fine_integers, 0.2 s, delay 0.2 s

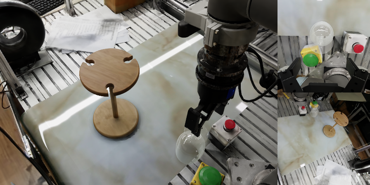R 236 72 198, -14 1 -99, 2 -100 -1, 87. Camera 130 396 709, 45 -40 -80, -65 -76 1
23644,7236,19799,-31252,-393,2230,8720

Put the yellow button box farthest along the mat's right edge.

16647,12623,12346,-31218,-4486,2962,8720
